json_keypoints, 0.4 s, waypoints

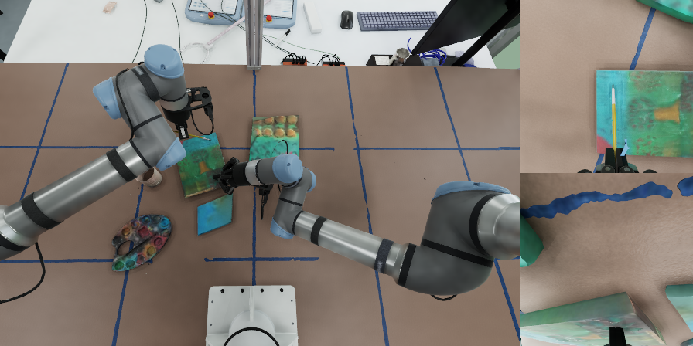R 465 123 34, 14 74 -66, -98 18 0, 0. L 597 231 110, -3 13 -99, -96 -30 -1, 5. Camera 194 -4 829, 34 -2 -94, -1 -100 2
{"right": {"points": [448.6, 34.2, 113.7, 475.2, 120.7, 34.3, 455.5, 124.4, 34.2]}, "left": {"points": [600.4, 215.9, 228.7, 584.9, 227.5, 109.6, 608.4, 234.8, 109.8]}}

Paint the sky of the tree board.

{"right": {"points": [448.1, 34.0, 111.0, 474.3, 119.6, 30.6, 454.5, 123.4, 30.6]}, "left": {"points": [591.3, 244.8, 228.3, 577.9, 257.0, 109.2, 597.0, 262.9, 109.4]}}
